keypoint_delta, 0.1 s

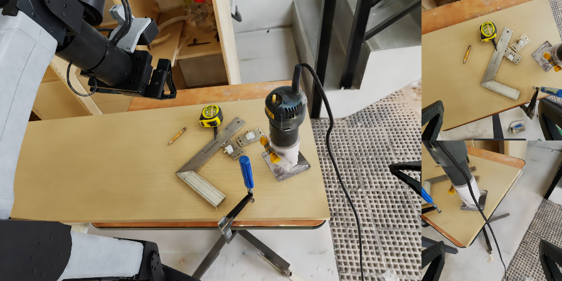R 263 418 250, -47 56 68, 86 12 50, 98. L -179 312 386, 18 90 41, 93 -3 -36, 98. Camera 617, -15 77 62, 98 19 0

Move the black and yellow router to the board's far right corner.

R466520539475468473443445519
